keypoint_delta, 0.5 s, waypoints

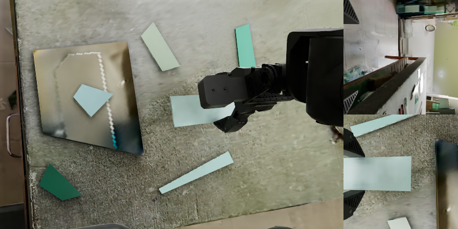R 370 775 192, 0 100 -1, -15 1 99, 61. L -292 770 390, 1 30 95, 100 -1 -1, 108. Camera 845, 32 93 20, 95 -33 0

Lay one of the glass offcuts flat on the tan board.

R310490563503501514496499491
